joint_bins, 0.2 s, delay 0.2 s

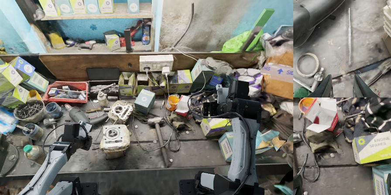R joints -13 77 98 -83 -7 -10, 276 -352 306, 49 1 -87, -1 -100 -1, 98. L joints -6 58 31 -32 5 12, 247 271 76, 50 -14 -85, -32 -95 -3, 25. Camera -98 -24 965, 57 -3 -82, -3 -100 1

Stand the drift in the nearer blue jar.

128 128 128 128 128 128 255 128 128 126 131 129 127 68
